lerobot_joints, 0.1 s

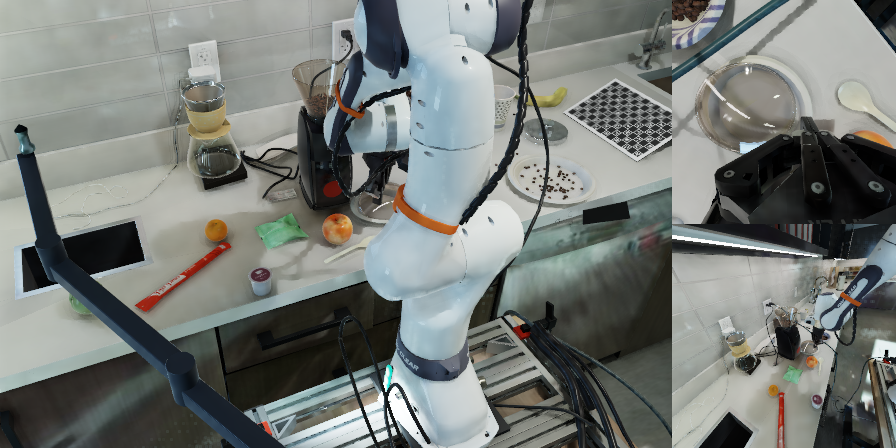R joints 2 7 -17 -147 3 158 -59, 455 -129 79, 8 -3 -100, -66 75 -8, 0. Camera -576 432 966, 71 -31 -64, -41 -91 0
{"j1.pos": 1.6, "j2.pos": 6.6, "j3.pos": -16.6, "j4.pos": -147.1, "j5.pos": 3.1, "j6.pos": 158.0, "j7.pos": -59.1, "grip.pos": 0}

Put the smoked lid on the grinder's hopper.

{"j1.pos": 1.6, "j2.pos": 7.3, "j3.pos": -16.1, "j4.pos": -146.3, "j5.pos": 4.0, "j6.pos": 158.7, "j7.pos": -60.0, "grip.pos": 0}
